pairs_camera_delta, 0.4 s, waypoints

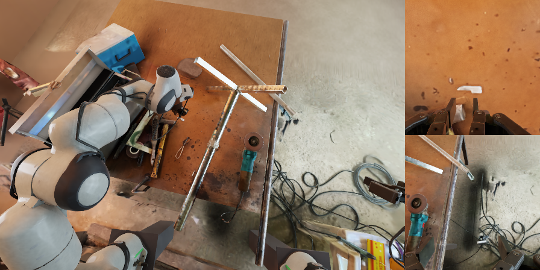R 508 133 492, 5 -18 98, 99 12 -3, 88. L -135 -116 966, 1 34 94, 89 42 -16, 27. Camera 934, -3 -33 -94

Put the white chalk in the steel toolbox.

L: position x=+10 y=+1 z=+8 rotation rx=+0.9 ry=+0.9 rz=+0.2 grip=+1
